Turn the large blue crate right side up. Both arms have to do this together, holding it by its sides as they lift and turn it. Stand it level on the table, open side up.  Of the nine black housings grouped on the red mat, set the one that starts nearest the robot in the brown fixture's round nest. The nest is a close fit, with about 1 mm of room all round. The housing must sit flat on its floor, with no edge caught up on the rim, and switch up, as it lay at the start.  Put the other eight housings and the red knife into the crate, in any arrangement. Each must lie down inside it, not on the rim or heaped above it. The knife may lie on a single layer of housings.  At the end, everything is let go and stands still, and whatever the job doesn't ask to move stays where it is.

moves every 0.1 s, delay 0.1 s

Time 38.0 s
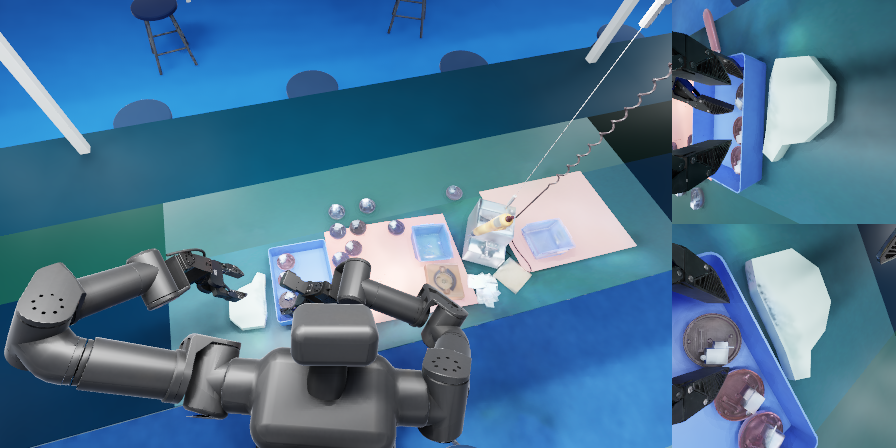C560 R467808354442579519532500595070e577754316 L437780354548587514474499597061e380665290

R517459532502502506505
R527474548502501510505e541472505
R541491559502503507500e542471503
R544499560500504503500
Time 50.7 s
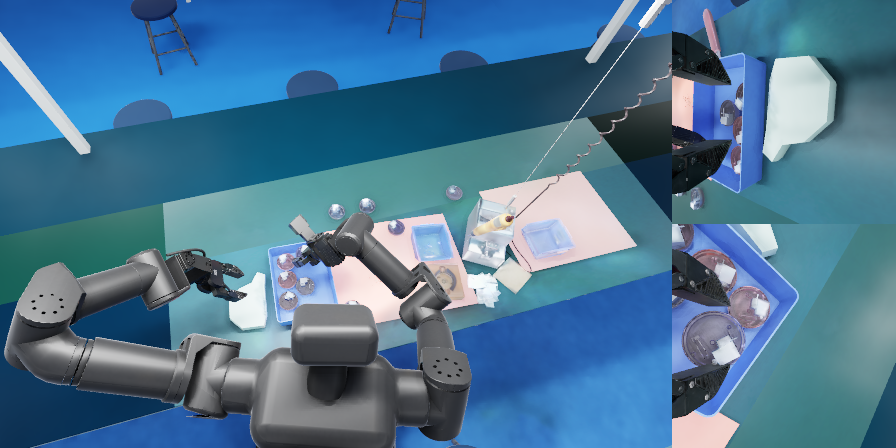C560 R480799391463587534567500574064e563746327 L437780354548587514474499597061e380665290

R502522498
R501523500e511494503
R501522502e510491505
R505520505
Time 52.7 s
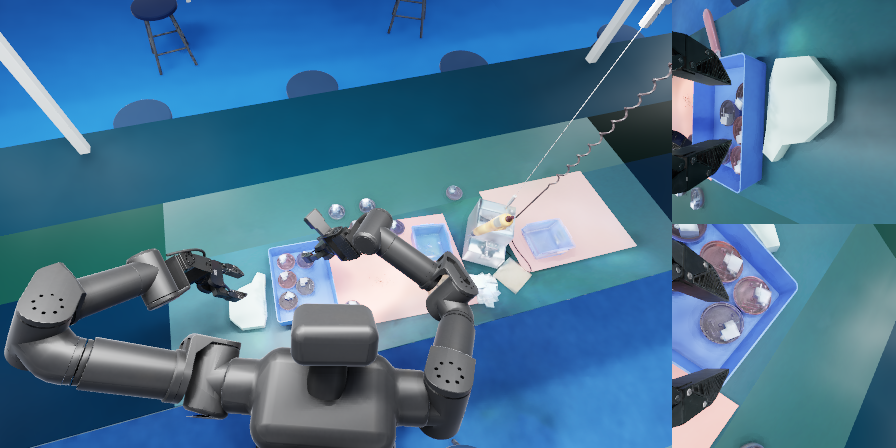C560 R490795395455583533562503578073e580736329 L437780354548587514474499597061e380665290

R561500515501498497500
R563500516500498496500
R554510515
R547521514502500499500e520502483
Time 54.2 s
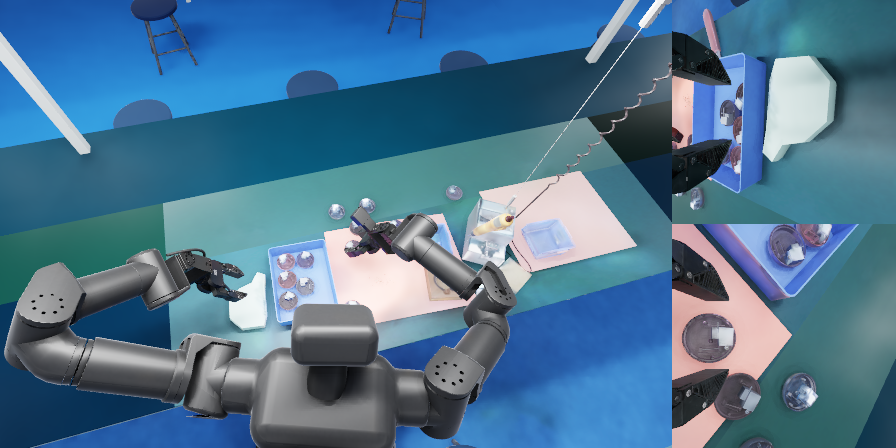C560 R523807405455583534559499581074e599732320 L437780354548587514474499597061e380665290

R501523498
R500516500
R499512500
R499506501500500500480
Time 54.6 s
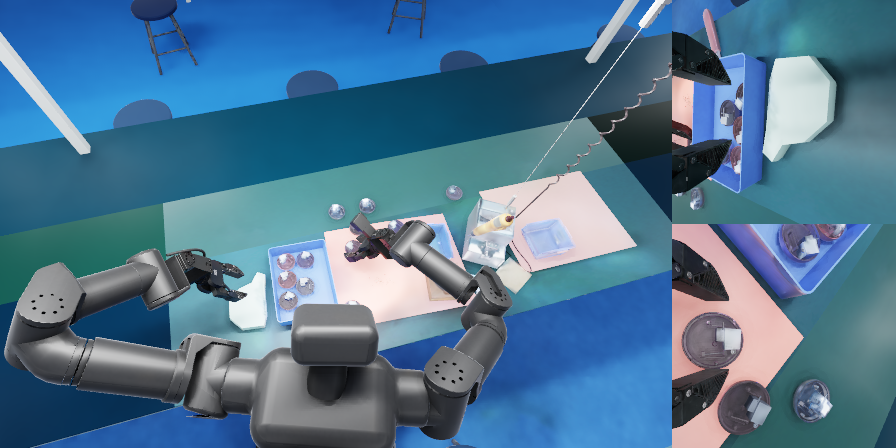C560 R523814404455583533558499581074e598735319 L437780354548587514474499597061e380665290

R499502500500500500480
R499500500500500500483
R500500500500500500492
R500500500500500500492
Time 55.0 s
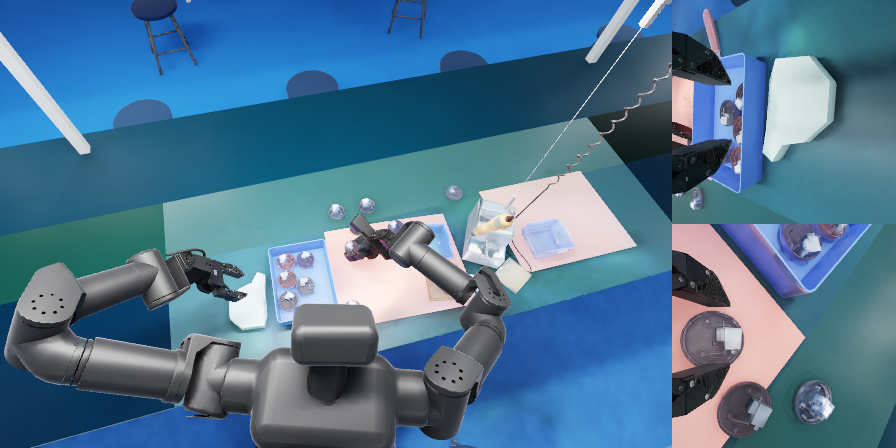C560 R523815404455583533558499581063e597736319 L437780354548587514474499597061e380665290

R500500500500500500492
R500491500
R500483500
R501468502500499500490
R501459502500497499490
R492455497501490500490
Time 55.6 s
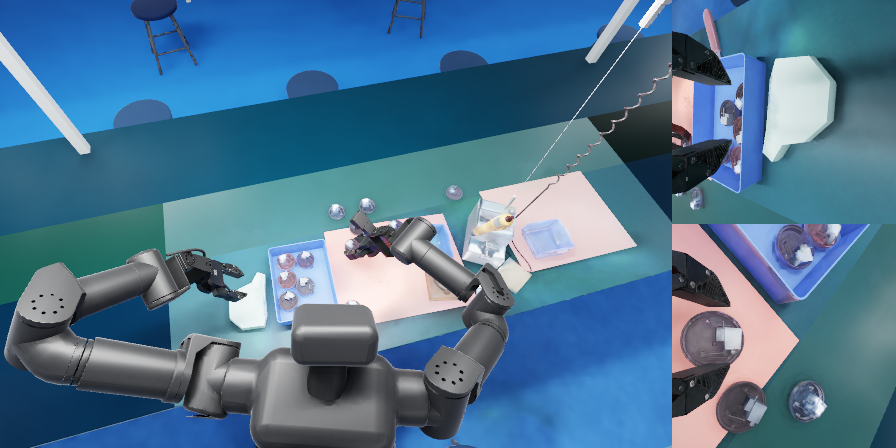C560 R522808403455583531557500582063e599733320 L437780354548587514474499597061e380665290

R483456490501483501490e505482505
R475472483501480500490e500489505
R468486478501479500490
R462496473501477500490
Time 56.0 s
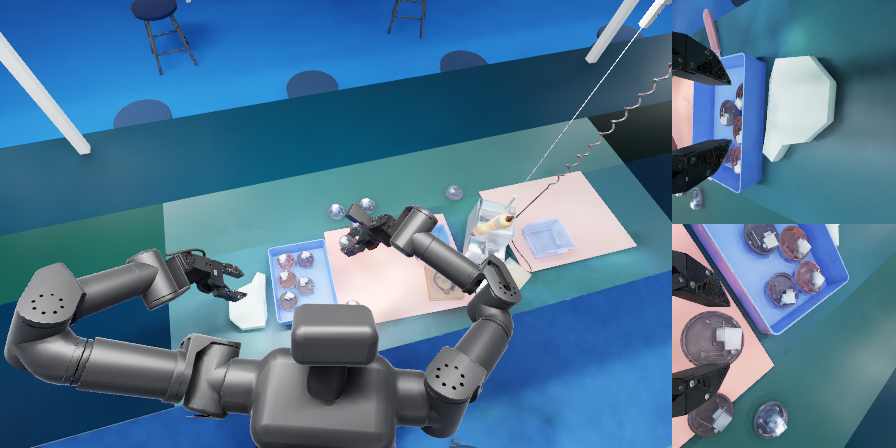C560 R515795398448583520537500593063e600726323 L437780354548587514474499597061e380665290

R463499473501476499490
R462499473501477499490
R462499474500478499490
R467503477500483499490
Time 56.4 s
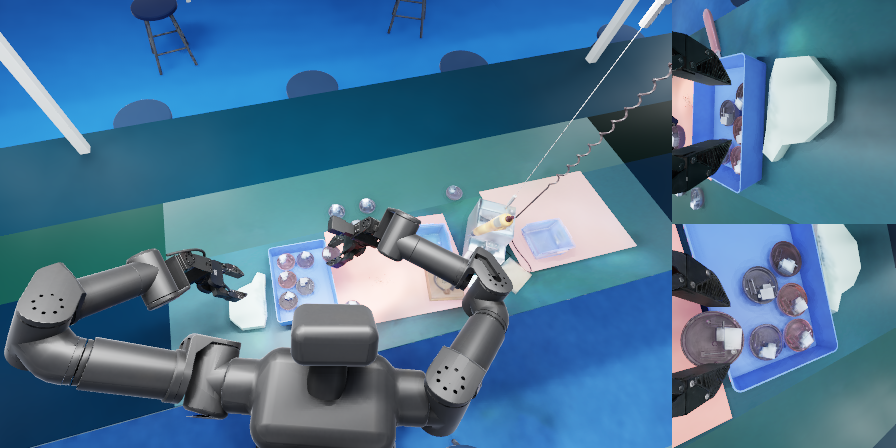C560 R500794386444583503504500600063e595725326 L437780354548587514474499597061e380665290

R471507481501487500490e485508507
R481511486500492500490e489512502
R487513490499496501490
R495508497
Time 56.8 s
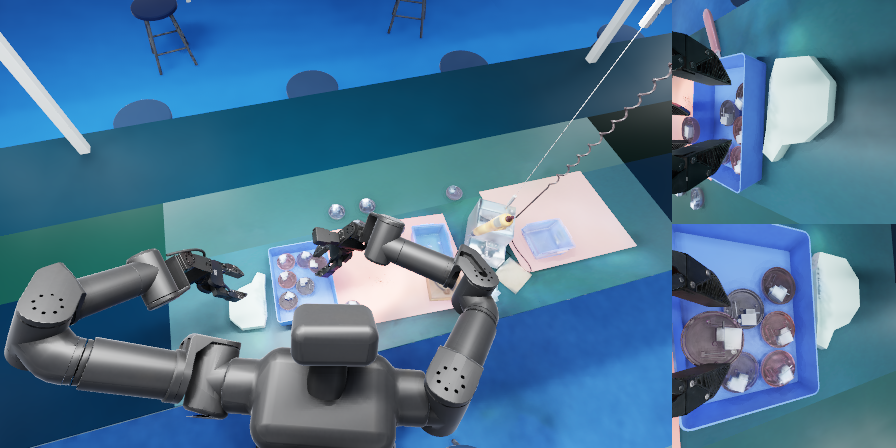C560 R490797379445583494488499599063e590726329 L437780354548587514474499597061e380665290

R498503499
hold
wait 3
R501508500500504500490
R502516500500508500490
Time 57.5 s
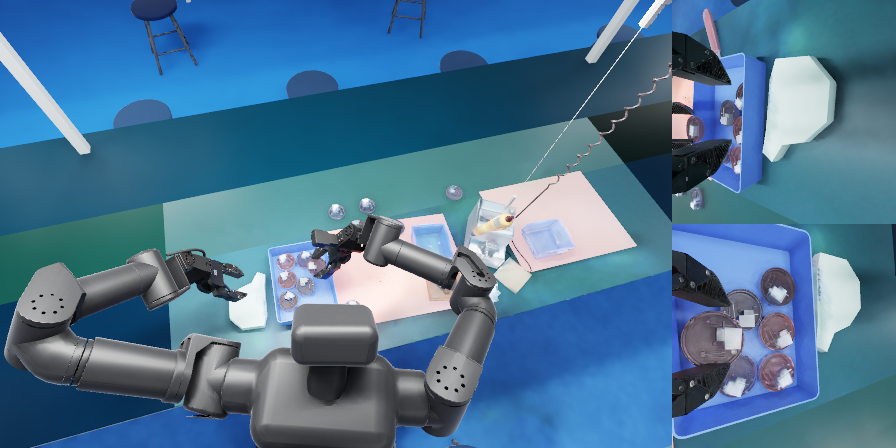C560 R489799379445583494488499599063e589728329 L437780354548587514474499597061e380665290

R504522497499506500490
R504522498
R504521500
R503520500
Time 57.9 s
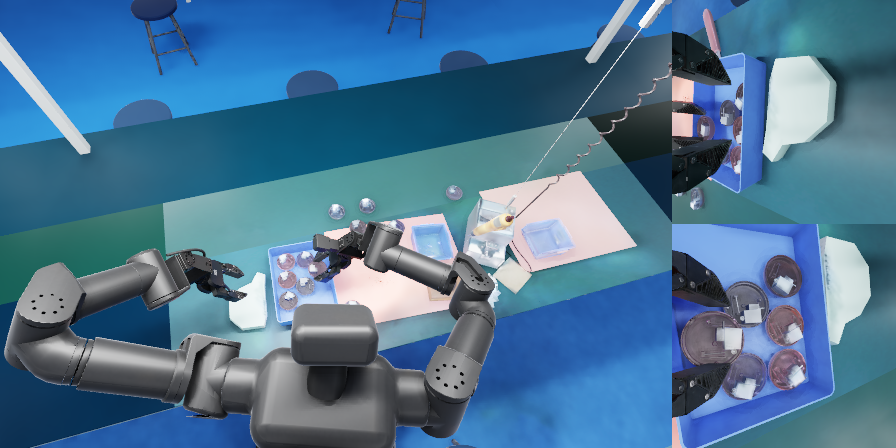C560 R491807379444583498494499600063e589732327 L437780354548587514474499597061e380665290

R501516500
R500513501
R500508500500500499514
R500503499500500499508
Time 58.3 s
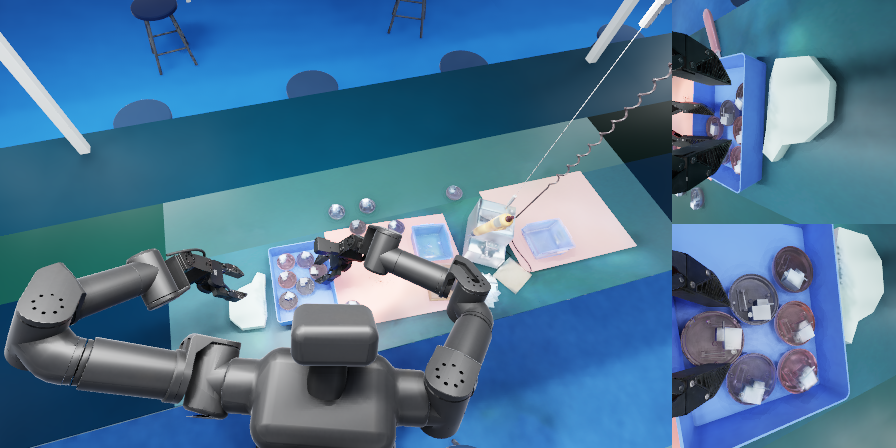C560 R491812379444583497494499600063e588734326 L437780354548587514474499597061e380665290

R500501500500500500506
hold
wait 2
R501490500
R501479500
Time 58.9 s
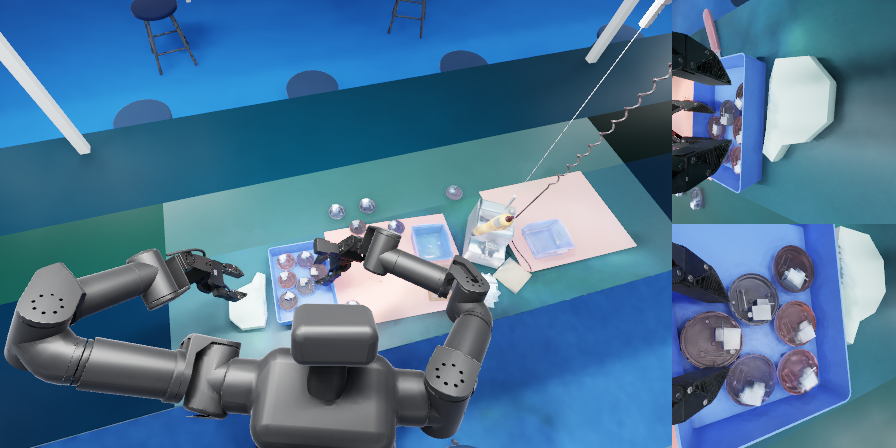C560 R491813379444583497494500600070e588734326 L437780354548587514474499597061e380665290

R503461505500501500500
R506451508500502499500
R519459526501506499504e505488503
R531473541500510498500e503492502
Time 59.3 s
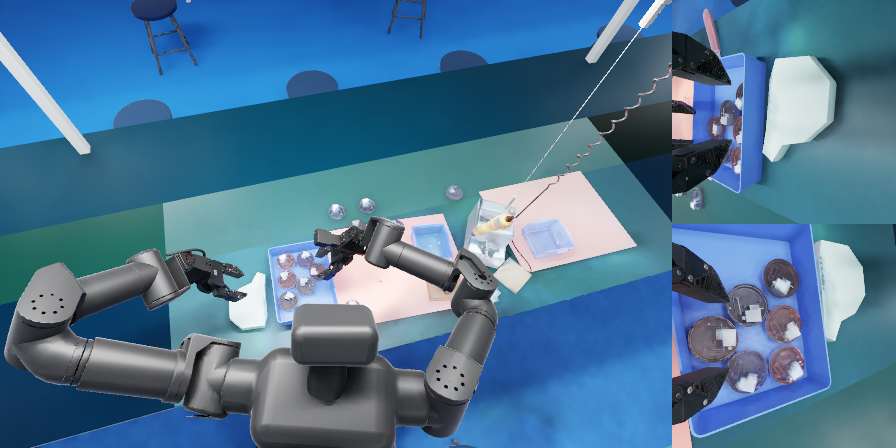C560 R493799381445584498496500600070e590729328 L437780354548587514474499597061e380665290

R540490548498515498500
R540496549498515497500
R540498548499515498500
R540497548500516498500
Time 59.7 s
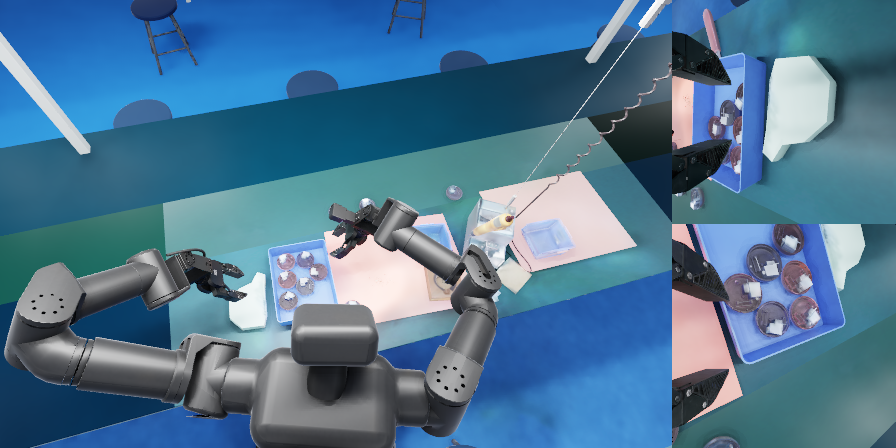C560 R507795399448585506515502599073e590726329 L437780354548587514474499597061e380665290

R540498548500517498500
R539498548501517498500
R534509542501515498500
R530520536501513499500e481510505
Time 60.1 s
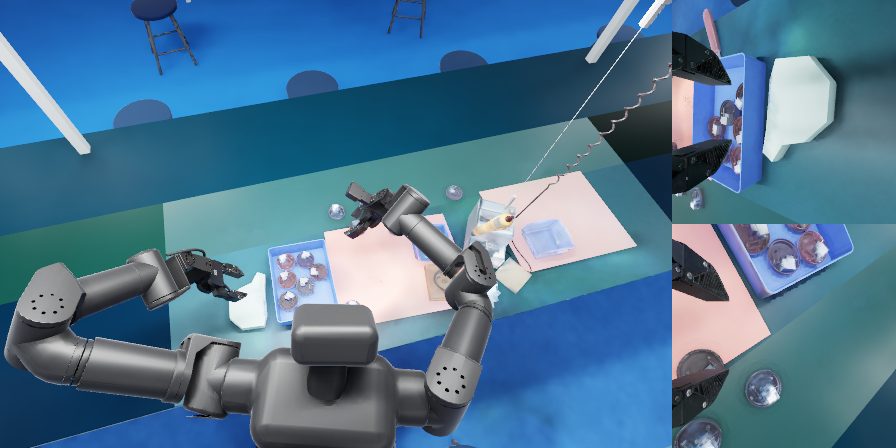C560 R520795416452586516534501594073e587724331 L437780354548587514474499597061e380665290

R515526519501507500500e484515501
R504528504500504501500
R499517499
R499506499
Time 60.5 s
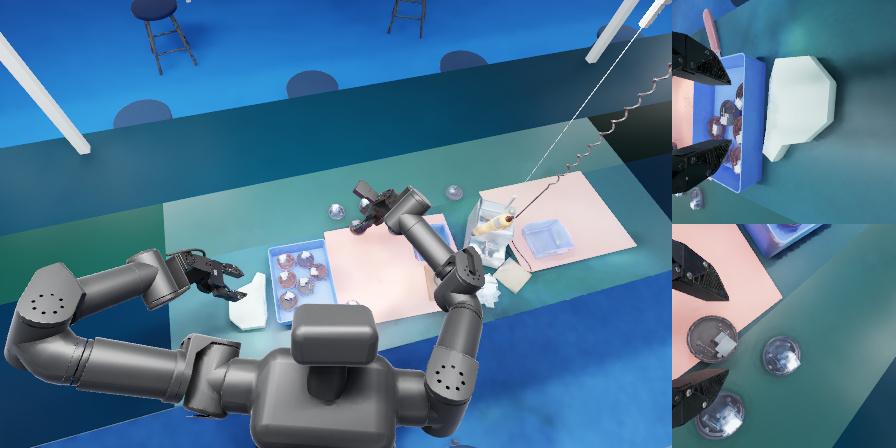C560 R527804426456587523546499589073e581729332 L437780354548587514474499597061e380665290

hold
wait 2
R499509500
R499519499
R500524498
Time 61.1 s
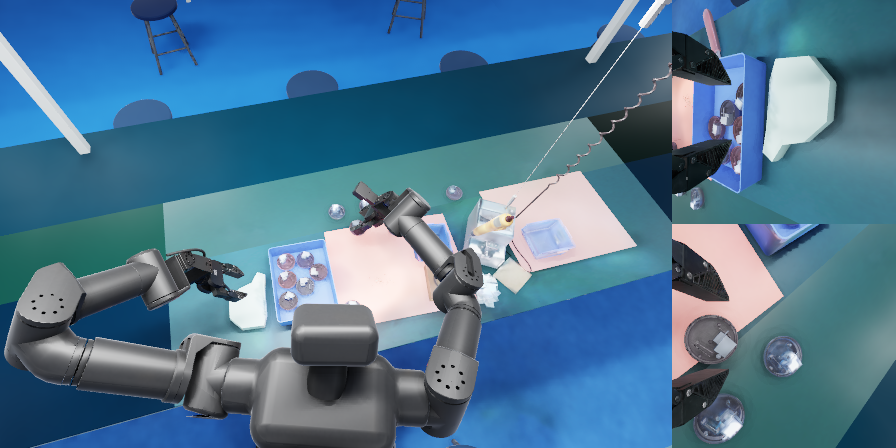C560 R527806426456586524546499589073e581730332 L437780354548587514474499597061e380665290

R500523499
R500517501
R500512501
R500506500499500500480
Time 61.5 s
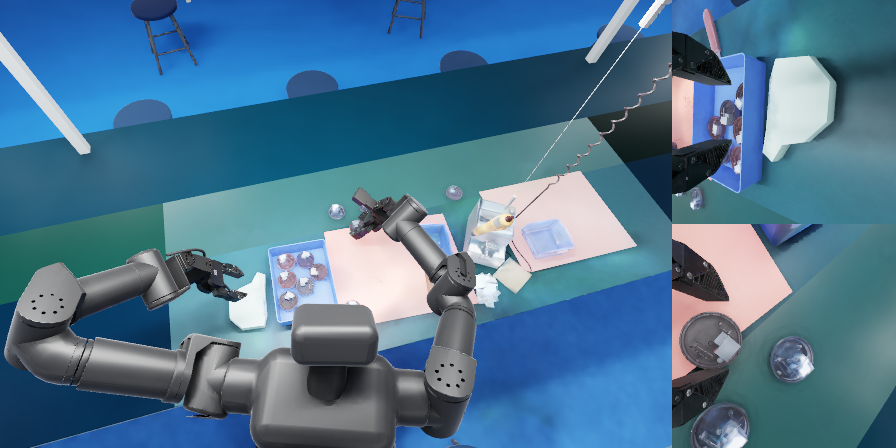C560 R527814426456587524546499589073e577733332 L437780354548587514474499597061e380665290

R500503499499499500480
R500501500500499500484
R501500500500500499491
R501500500500500499491
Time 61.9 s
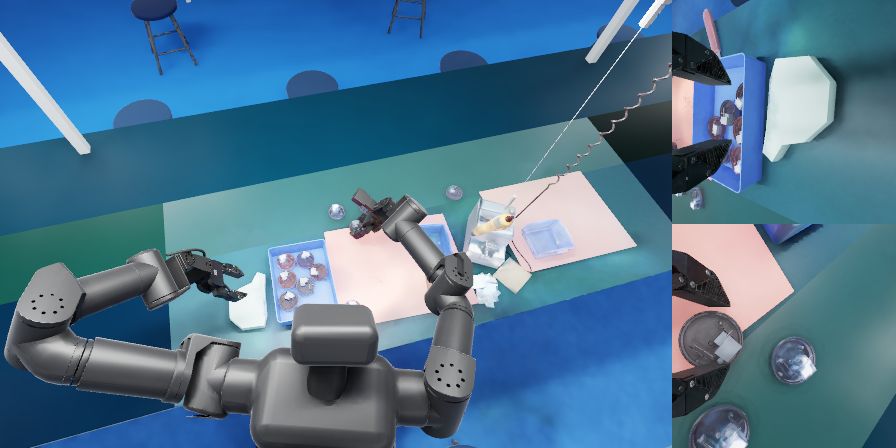C560 R527816426456587523545500589063e576733332 L437780354548587514474499597061e380665290

R501500500500500500491
R501491500
R501482500
R500467501500501500490
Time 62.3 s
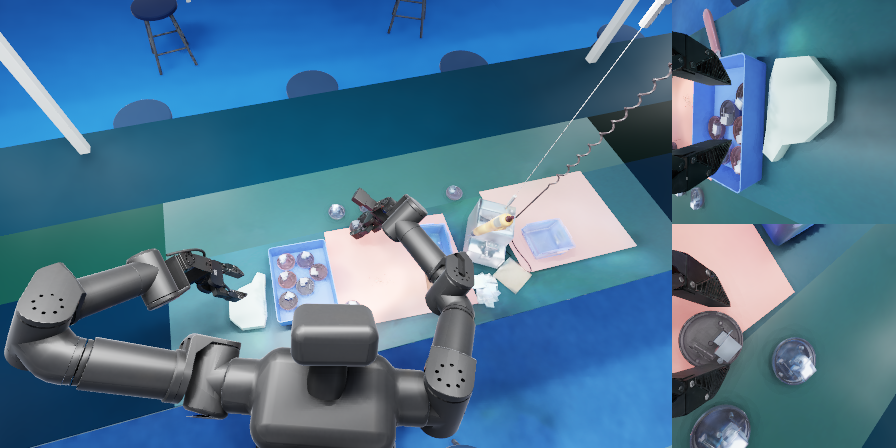C560 R527814426456587523545500589063e577732332 L437780354548587514474499597061e380665290

R499457501500502500490
R491453490501506501490
R484455478500510503490
R473473462499510504490
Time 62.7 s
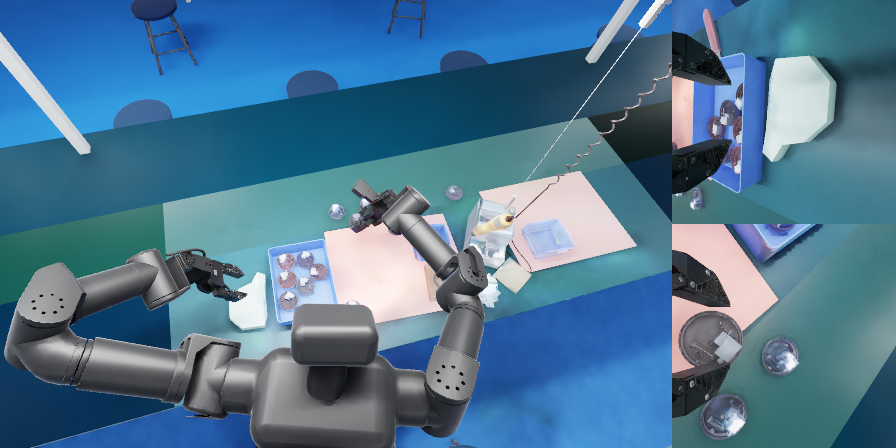C560 R526799423457587526552500586063e583730331 L437780354548587514474499597061e380665290

R469490454499511503490
R465501446498509503490e490546478
R463500446498507503490
R461500446498506502490
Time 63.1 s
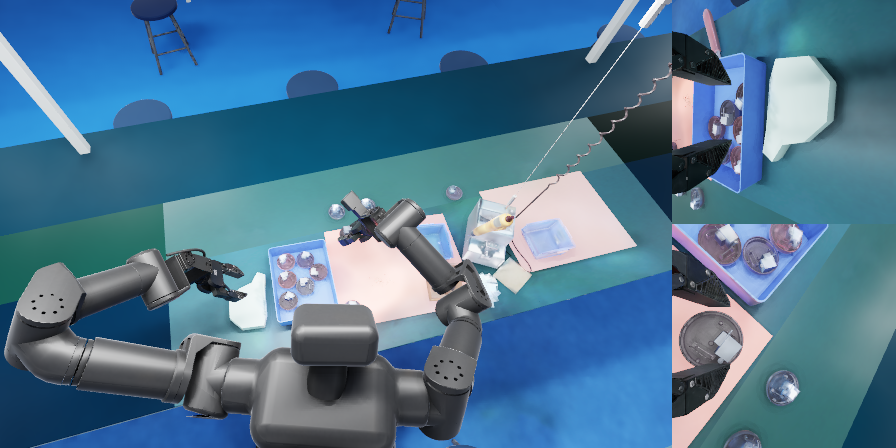C560 R517794408460586531563501577063e585739325 L437780354548587514474499597061e380665290

R462500446498506501490
R467499445499509498490
R463499437499511497490
R459499430499515497490e485529479
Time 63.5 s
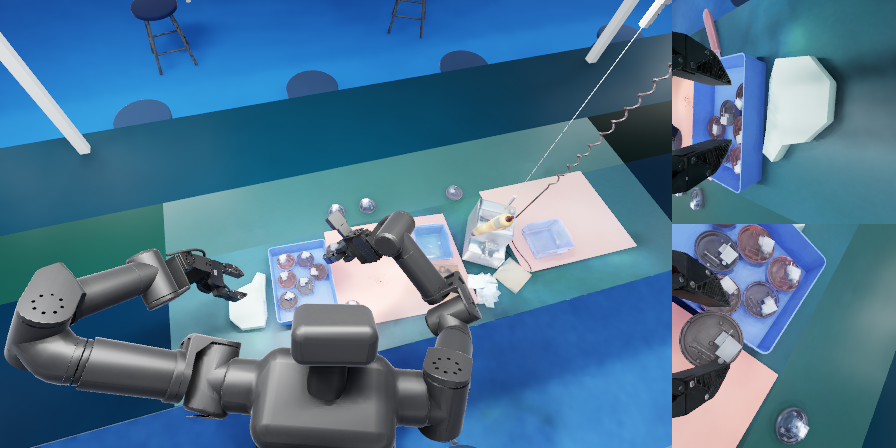C560 R504795390462586534570502572063e580749320 L437780354548587514474499597061e380665290

R457498424499518497490e489528476
R457499419499522497490e487530472
R460504415497523497490e498514485
R465510421496519498490e505498499
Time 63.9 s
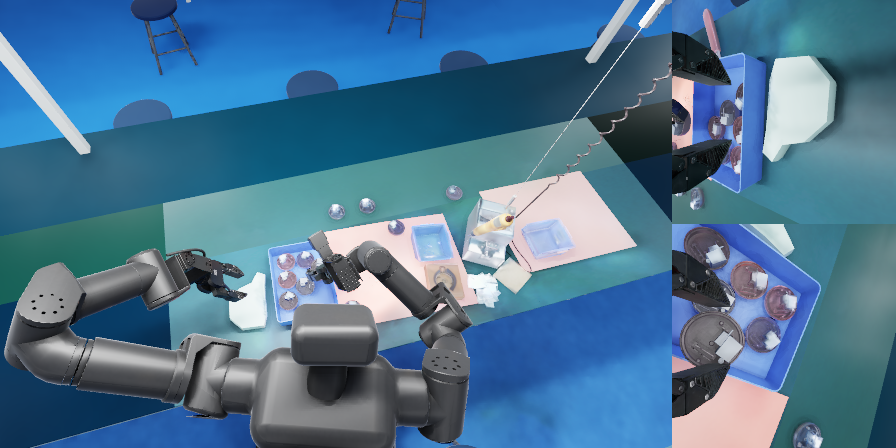C560 R492793373471585544583500556063e576755315 L437780354548587514474499597061e380665290

R474514436497513497490
R485515462499505498490
R493515483
R498509495e502497502
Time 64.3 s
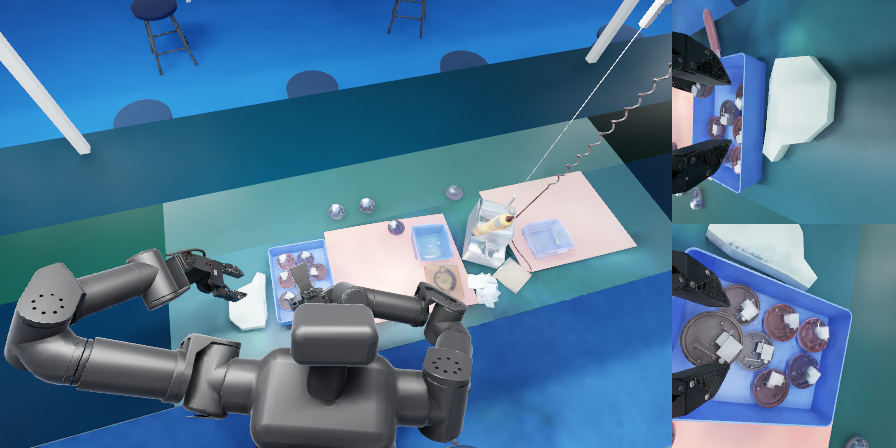C560 R483797352479587545590500543063e577753317 L437780354548587514474499597061e380665290

R499504496e502495504
hold
hold
hold
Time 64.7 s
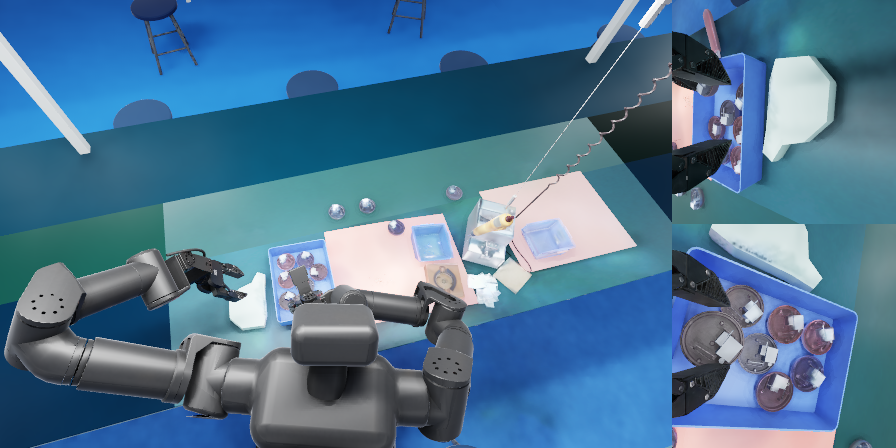C560 R483799351479587545590499543063e578752318 L437780354548587514474499597061e380665290

hold
R501507499
R502516499
R503522497
R502523496e504500498
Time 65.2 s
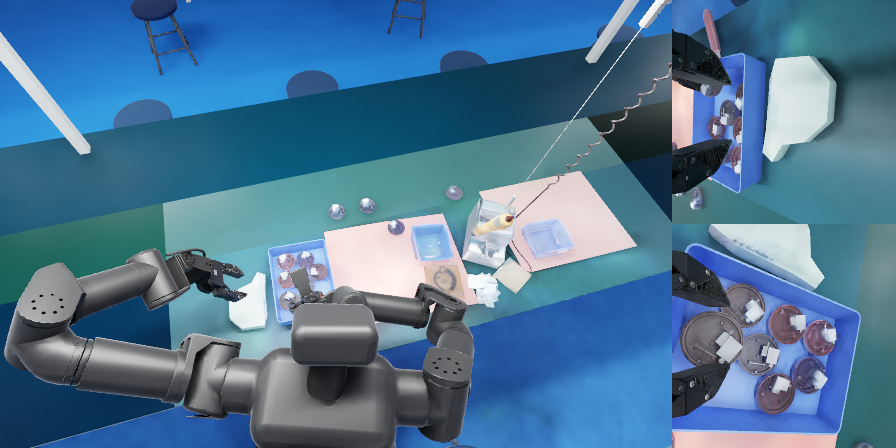C560 R483802351479587545590500543063e578753317 L437780354548587514474499597061e380665290

R501522496e503499500
R502520498
R502516500
R500514500
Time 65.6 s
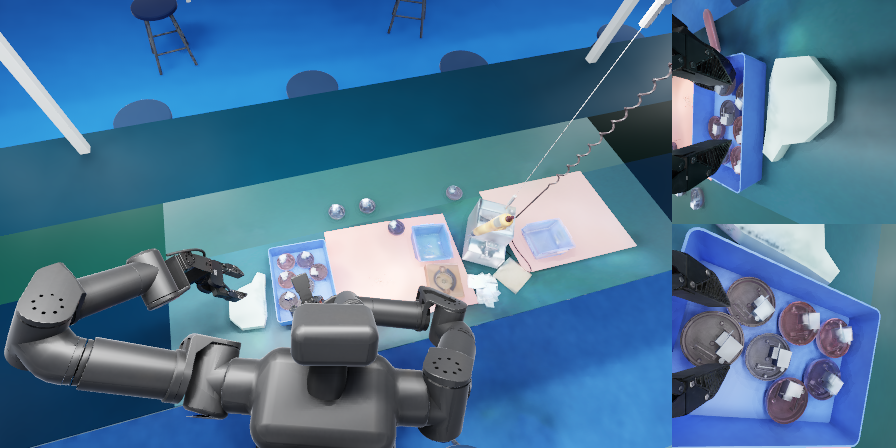C560 R483810350479587545590500543063e579753316 L437780354548587514474499597061e380665290

R500508500500500499514
R500504499500500500507
R500501499500500500505
hold
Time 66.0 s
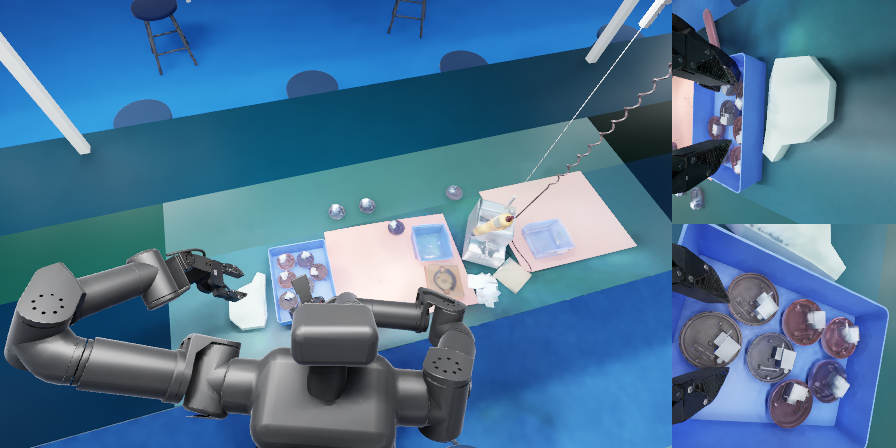C560 R483813350479587545590499543070e579754315 L437780354548587514474499597061e380665290

hold
hold
R499490499
R500479500
R501462505
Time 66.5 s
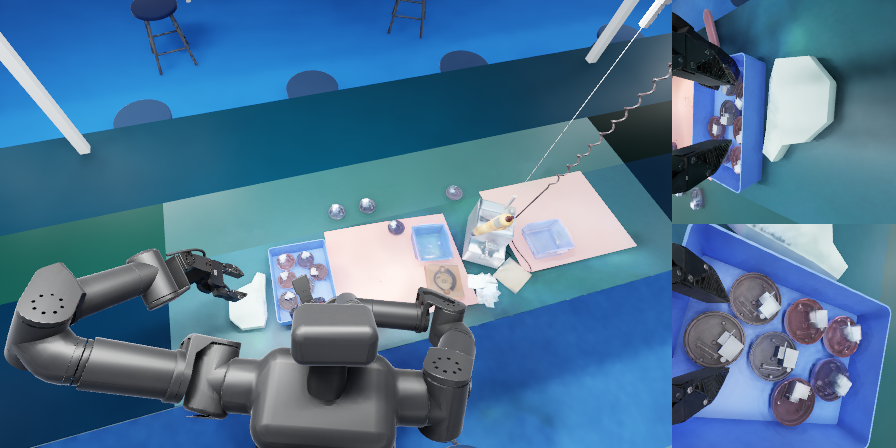C560 R484812349480587544591499542070e579754315 L437780354548587514474499597061e380665290

R504452508501499501500
R520460523500497505505e529466515
R535473536498495507505e548458507
R551485547498495506500
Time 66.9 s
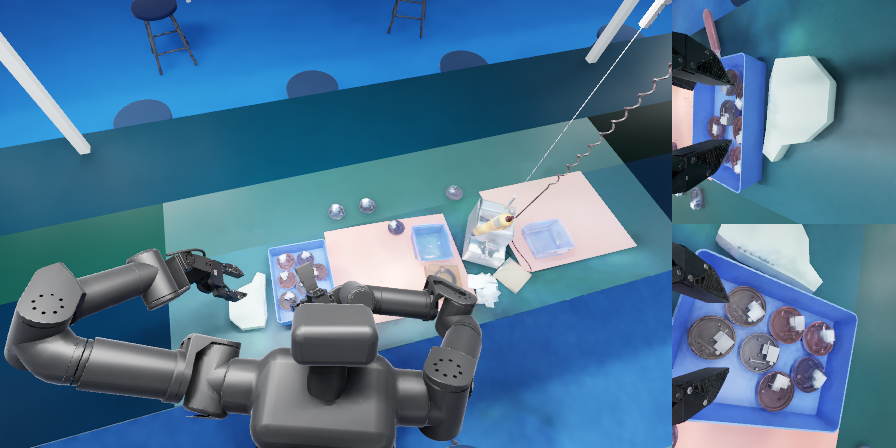C560 R487797353473587540589506546072e585745320 L437780354548587514474499597061e380665290

R550492547498494507500
R554498547498495505500
R554498548499495504500
R553497548500495502500
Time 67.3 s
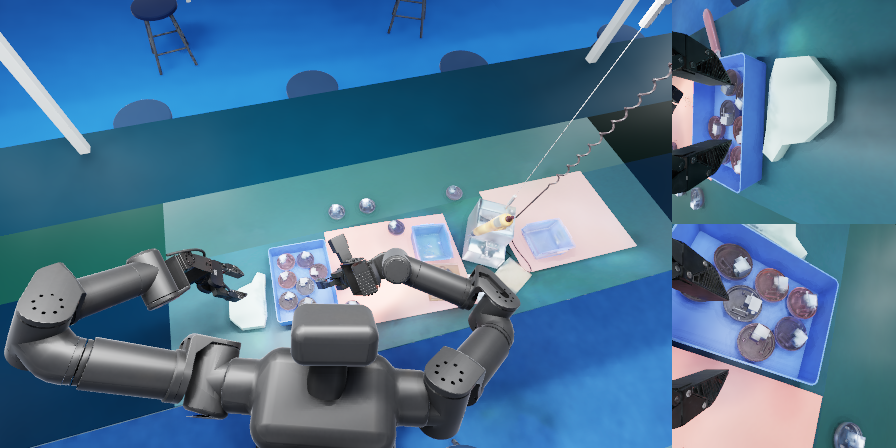C560 R504795370460586533582517554074e602732318 L437780354548587514474499597061e380665290

R554497547501496500500e511487496
R553497546502497498500e505490500
R552498545502498497500
R551499543503499494500
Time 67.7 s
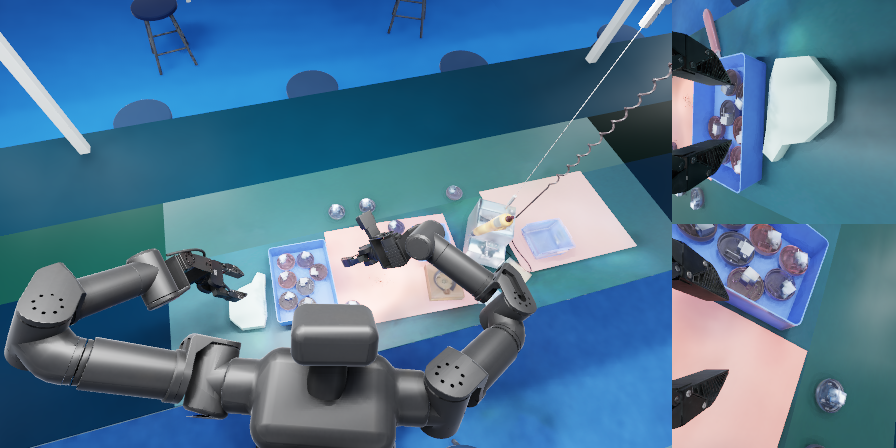C560 R524795389457585531578517560074e607726317 L437780354548587514474499597061e380665290

R552498544504500492500
R550499542502501492500
R550498542501502492500
R550498543501503493500e487492515
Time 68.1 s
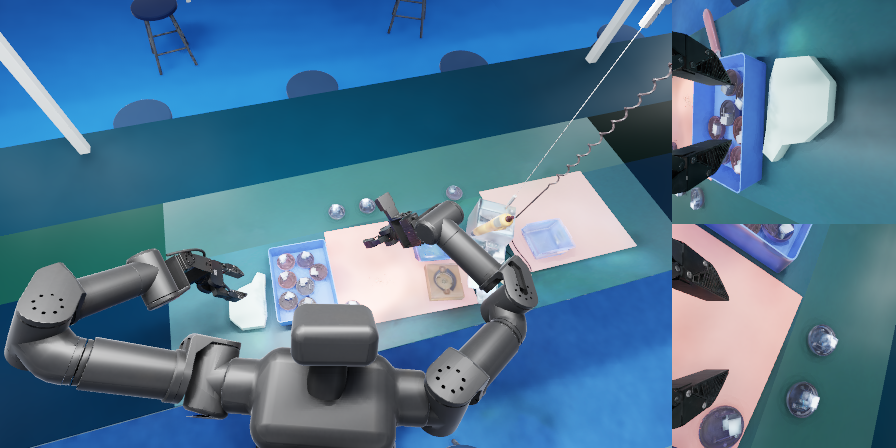C560 R543795407465587534579507561074e605720320 L437780354548587514474499597061e380665290

R550498543501504493500e484493516
R542510536500504496500
R536521532499503496500
R522528517499502497500
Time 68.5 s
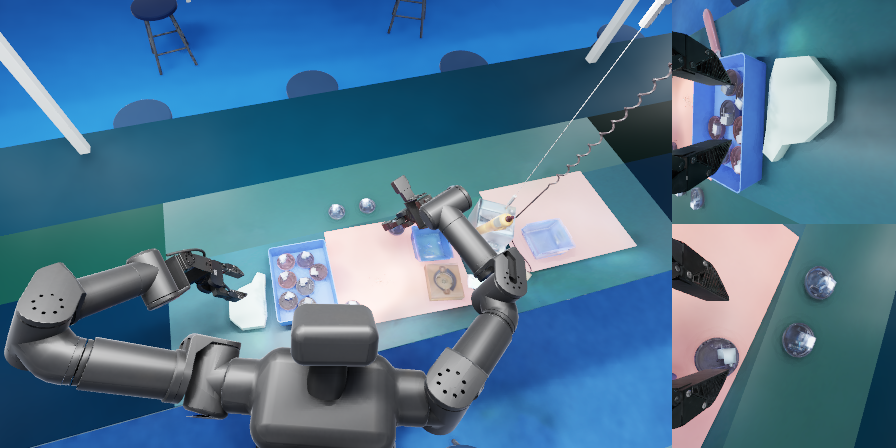C560 R561797423474589536581500558074e600718326 L437780354548587514474499597061e380665290

R507526506
R501517500
R501508499
hold
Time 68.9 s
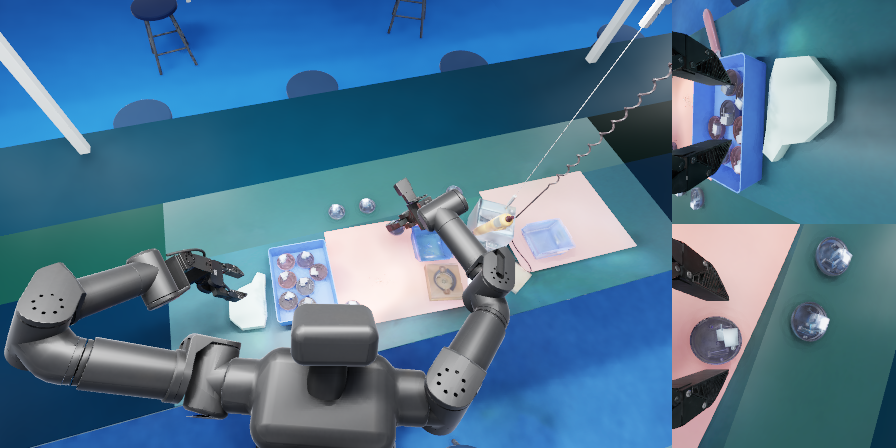C560 R564805426476590536582499557074e596720328 L437780354548587514474499597061e380665290

hold
hold
R500509500
R500519500
R500525498
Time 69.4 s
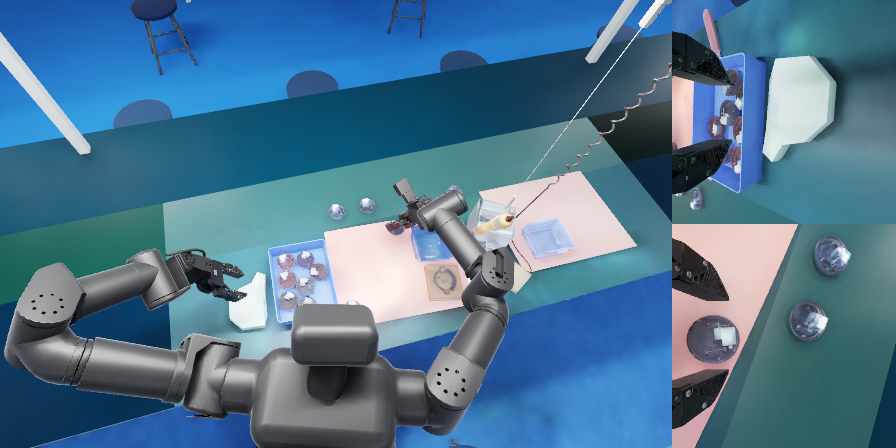C560 R564807427476590537582499557074e595721328 L437780354548587514474499597061e380665290

R501524498
R500517500
R501513500
R500506500499500500479
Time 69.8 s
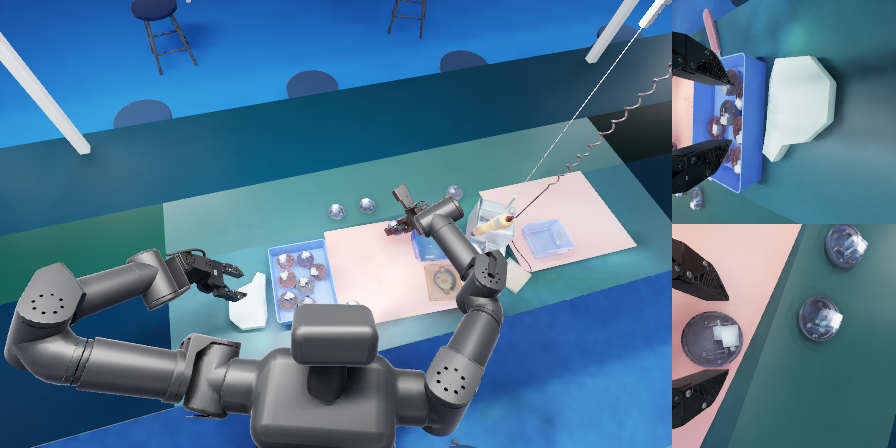C560 R564814427476590537582499557074e593724328 L437780354548587514474499597061e380665290

R501503499499500500479
R500501500500500500483
R501500500500500500491
R501500500500500500491
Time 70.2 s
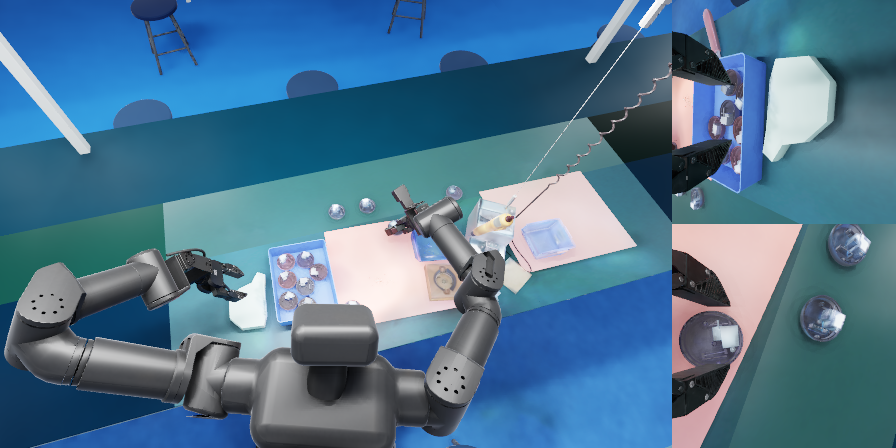C560 R564816427475590536582500557063e592725329 L437780354548587514474499597061e380665290

R501500500500500500491
R501491500
R501482500
R500466501500499500490
R499456501500498500490
R487453491500492500490
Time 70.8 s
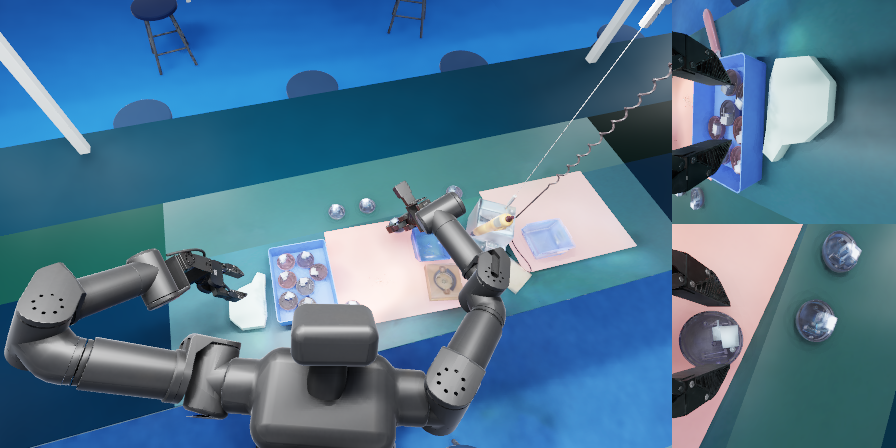C560 R564810426475590535582500558063e594722328 L437780354548587514474499597061e380665290

R476456480499488501490
R465475469499484501490e516496488
R461490464499483501490e514505488
R456501459498482502490
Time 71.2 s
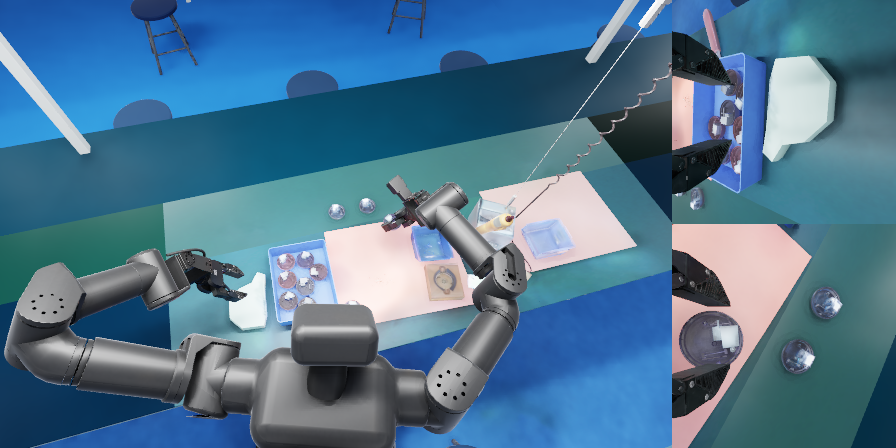C560 R556794420470590531572500569063e600715326 L437780354548587514474499597061e380665290

R458502460499481501490
R459502462500480500490
R459501461500480500490
R459500462501480500490
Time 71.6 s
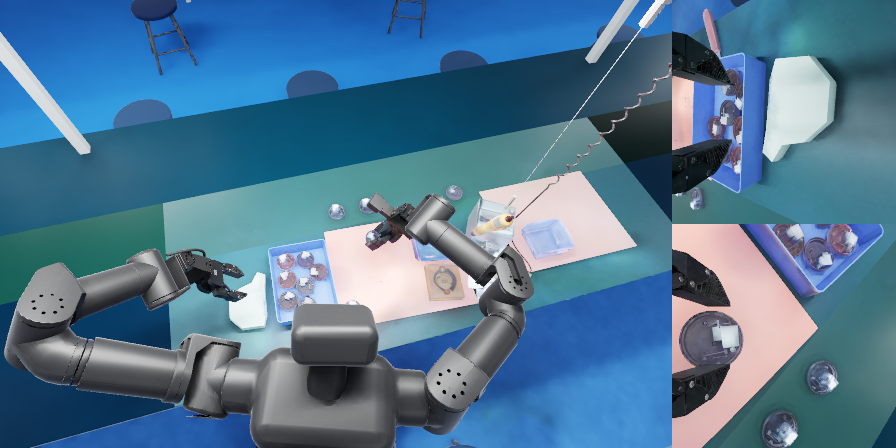C560 R540794403462590520551503586063e604717323 L437780354548587514474499597061e380665290

R459499463501480500490
R459500462501480499490e497506502
R458499462501480499490e494507504
R456500459500481500490
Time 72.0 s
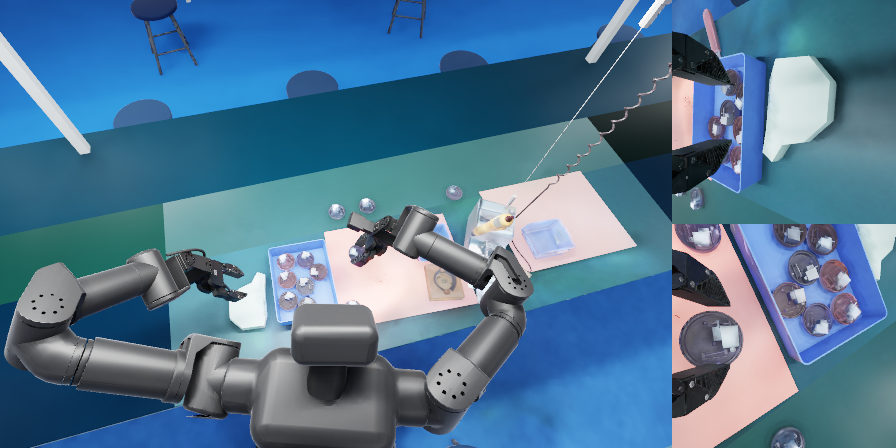C560 R524794389458590511526500597063e604717323 L437780354548587514474499597061e380665290

R457501460500481500490
R456500460501482500490
R455499460501483500490
R461503464501487500490
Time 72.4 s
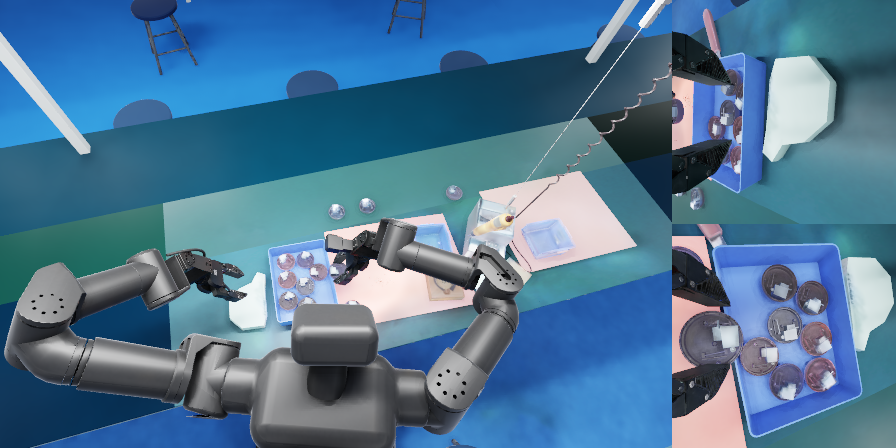C560 R505794370457590499497500600063e599719326 L437780354548587514474499597061e380665290

R468508470500491500490e484515506
R480513479500495500490e488518502
R486515485
R495510494
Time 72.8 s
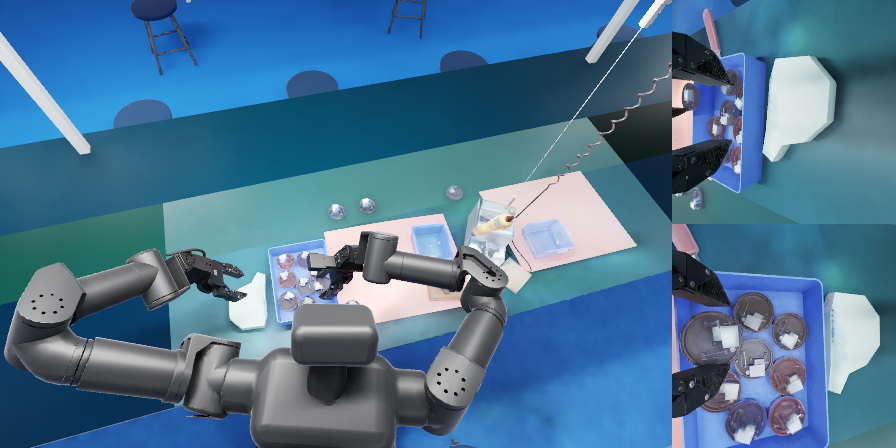C560 R495797360457590495486499599063e594723328 L437780354548587514474499597061e380665290

R499505497
R502502500
R502501500
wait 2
R503509497
R504517495
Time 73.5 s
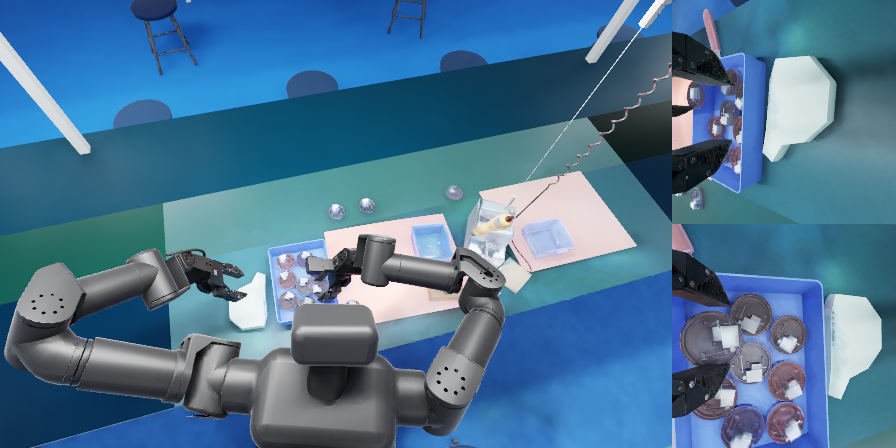C560 R493799359457590495485499599063e593724328 L437780354548587514474499597061e380665290

R503521494
R502521498
R502520500
R502519500
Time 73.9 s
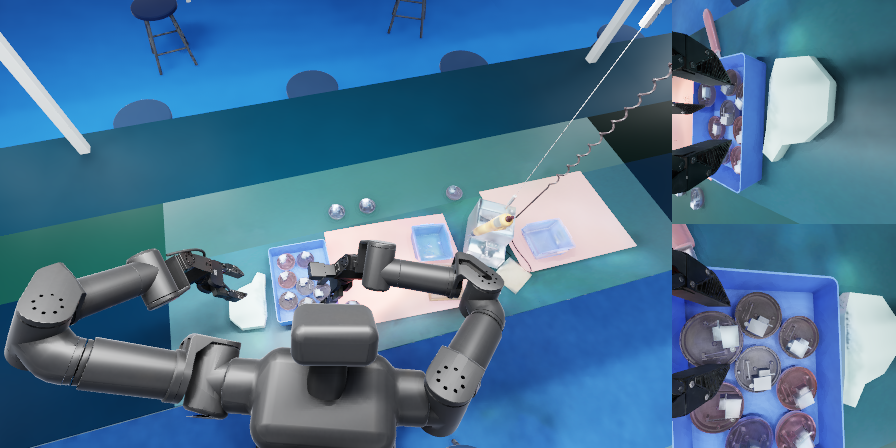C560 R495807358457590495486499599063e594727326 L437780354548587514474499597061e380665290

R500516500
R499513501
R498507500499500500514
R498502500500500500507
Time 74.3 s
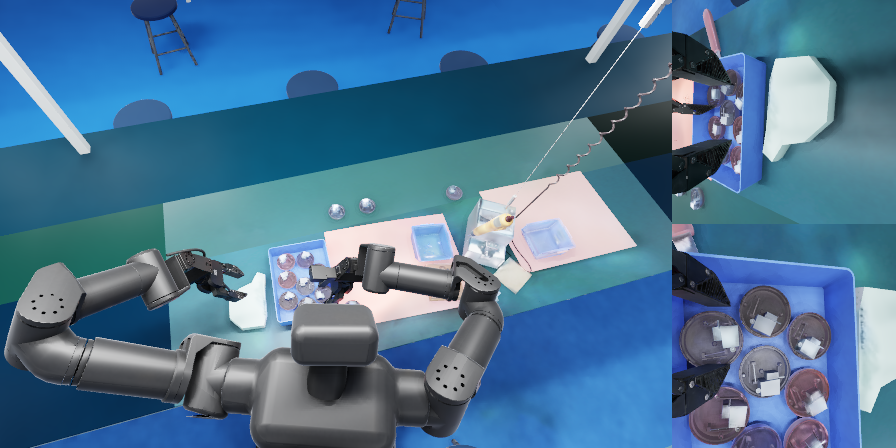C560 R496813358457590495486499599064e594730325 L437780354548587514474499597061e380665290

R498500499500500500505
hold
hold
hold
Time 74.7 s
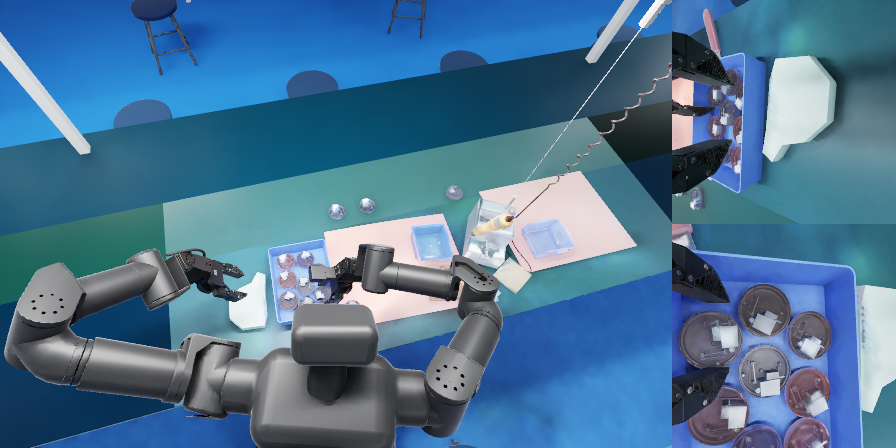C560 R495813358457590495486499599071e593730325 L437780354548587514474499597061e380665290

R499490499
R500480500
R502465502501501502500
R504457502501503504500e513493494
R513461497500509510504e530504473
